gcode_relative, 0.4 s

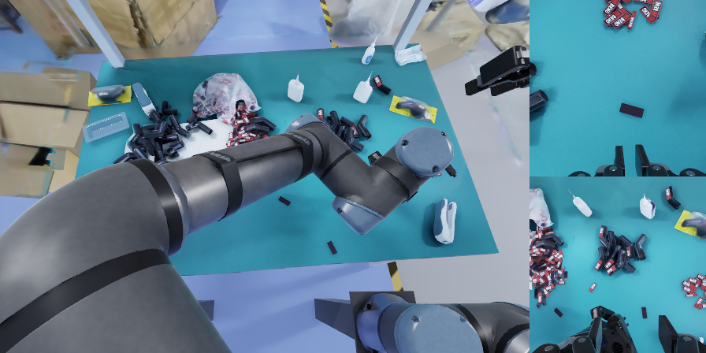R 391 -369 402, 27 24 -93, 13 -97 -21, 53. L 342 -308 109, 22 -21 -95, -87 -49 -9, 14. Camera 82 -2 761, 39 0 -92, -1 -100 0

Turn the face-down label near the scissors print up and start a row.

T1 G91 G1 X11.5 Y-21.5 Z16.4 A0.0 B0.0 C0.0 S53.1
T2 G91 G1 X19.2 Y-30.4 Z-54.1 A9.3 B9.0 C-10.6 S69.1
